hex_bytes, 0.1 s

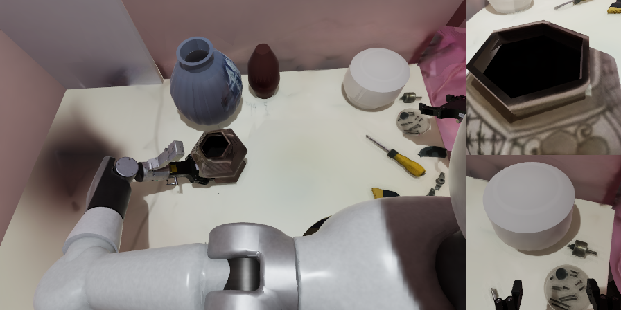R 469 663 411, -21 64 74, 96 0 27, 69. L -176 805 309, 77 59 24, 25 7 -96, 69. Camera 844, -11 91 40, 99 11 0

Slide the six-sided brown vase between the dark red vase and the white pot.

80080080080080080000086482889482183A7B0000
